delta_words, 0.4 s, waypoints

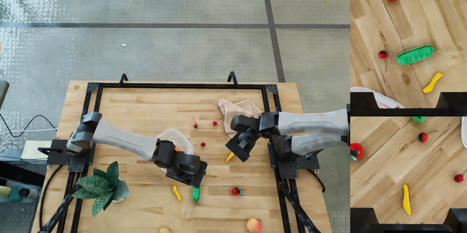R 267 962 297, -32 92 -23, -70 -7 71, 35. L -2 937 178, 33 93 -15, -41 0 -91, 29. Camera 1035, -1 91 42, 100 1 0

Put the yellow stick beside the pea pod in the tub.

R left 1 up 1 tipaway 0 close 1 L left 14 down 16 near 36 tipaway 1 cw 35 tipright 5 open 5
